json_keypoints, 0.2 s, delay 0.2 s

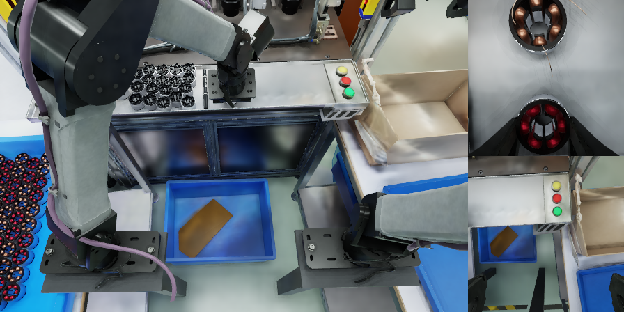R 272 -273 311, 46 1 -89, 0 -100 -1, 90. L 366 -5 22, 38 1 -92, 3 -100 1, 34. Camera -96 1 557, 48 -2 -88, -2 -100 1
{"right": {"points": [217.4, -273.3, 417.3, 272.4, -217.7, 311.0, 272.3, -327.3, 310.1]}, "left": {"points": [319.9, -5.8, 133.3, 366.8, -31.8, 22.6, 364.9, 22.0, 22.2]}}

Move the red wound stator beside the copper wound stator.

{"right": {"points": [217.4, -273.3, 417.3, 272.3, -217.6, 311.1, 272.3, -327.2, 310.1]}, "left": {"points": [322.1, -5.0, 135.0, 371.8, -21.5, 25.3, 370.0, 18.2, 25.7]}}
